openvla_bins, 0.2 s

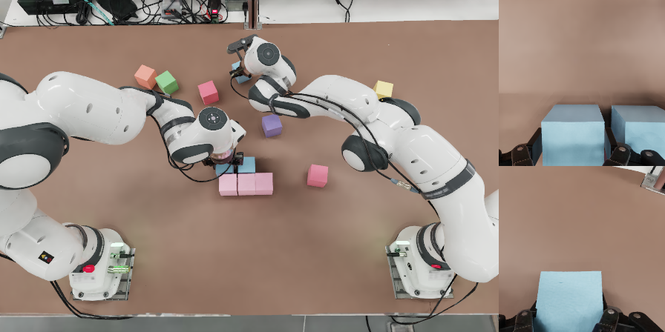R -30 -392 1226, -26 -16 95, 87 -46 17, 55. L -88 2 1068, 1 35 94, 100 -2 0, 67. Camera 1039, -1 -35 -94

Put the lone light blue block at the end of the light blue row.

128 128 128 129 128 128 42 128 128 128 128 128 128 197
